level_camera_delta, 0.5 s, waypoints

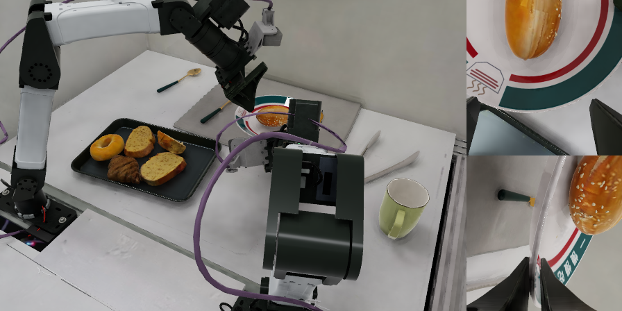R 120 556 680, -20 52 83, -12 -85 51, 6. L 32 477 745, 67 73 16, 23 0 -97, 72. Camera 709, 0 66 75, 100 0 0

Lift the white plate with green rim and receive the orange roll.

R497499514501501500494 L395467468500500500501
